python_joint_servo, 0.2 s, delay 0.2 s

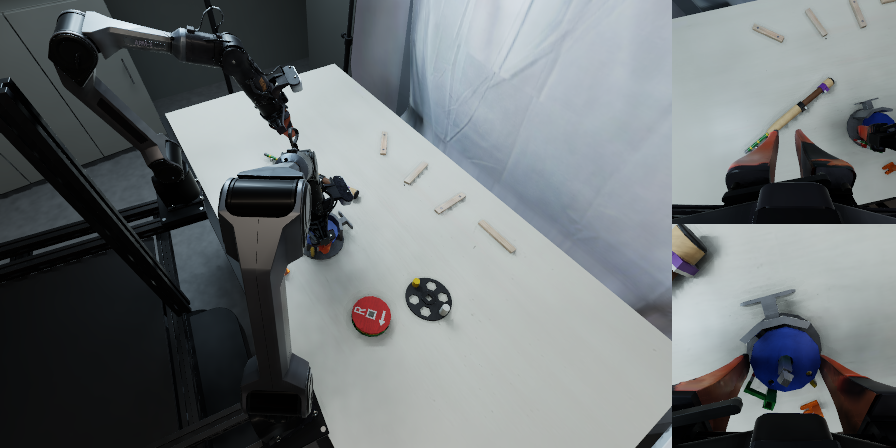R joints 56 114 -73 -8 51 73, 239 -5 43, 13 -4 -99, -23 -97 0, 86. L joints -5 75 -50 -2 45 2, 292 228 172, 42 -9 -90, -24 -97 -1, 18. Camera 14 -423 688, 33 51 -79, 84 -54 1
right.servo_j([0.972, 1.994, -1.270, -0.144, 0.889, 1.279])
right.gripper.move(0.086)
left.servo_j([-0.092, 1.317, -0.874, -0.029, 0.786, 0.027])
left.gripper.move(0.018)

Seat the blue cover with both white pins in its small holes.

right.servo_j([0.972, 2.004, -1.258, -0.146, 0.868, 1.277])
right.gripper.move(0.045)
left.gripper.move(0.017)
